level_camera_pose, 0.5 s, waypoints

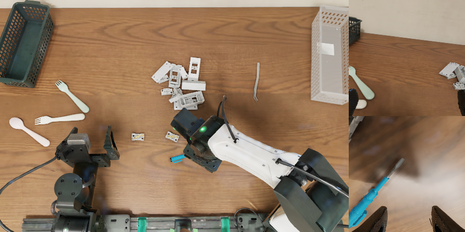R 90 858 165, 2 100 -3, 85 -3 -53, 42. L -208 734 214, 2 14 99, 99 -13 0, 92. Camera 899, 1 94 33, 100 -1 0
R522714291502600497585497447042 L448683303502514599599487500092

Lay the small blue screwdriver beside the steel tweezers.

R518712293500600499600500493040
